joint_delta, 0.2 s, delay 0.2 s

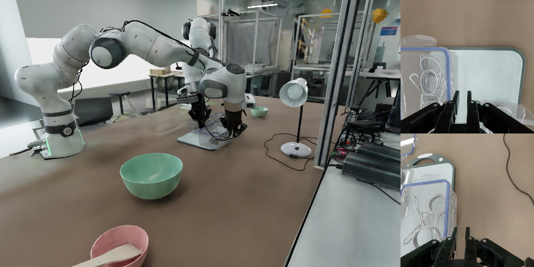R joints 19 56 19 -69 12 124 -66, 604 -42 71, -20 40 -90, 98 3 -20, 17. L joints -53 38 -4 -95 20 138 19, 429 -43 80, 21 1 -98, -98 -2 -21, 17. Camera 1078 -961 465, -55 76 -36, 81 58 -1

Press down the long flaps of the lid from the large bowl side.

R498497501498502494501499 L500500500500500500500499
